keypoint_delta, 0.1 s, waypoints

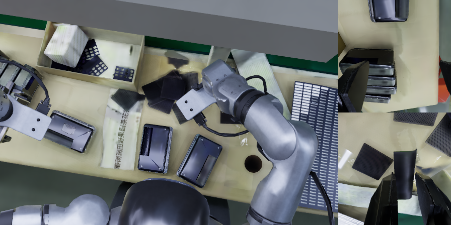R 108 871 200, 9 99 5, -55 1 84, 21. L -313 798 134, -4 100 0, -40 -2 -92, 79. Camera 935, 0 98 18, 100 0 0

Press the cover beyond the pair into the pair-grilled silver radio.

R474498492495501514501500493 L499500501500500495504501503
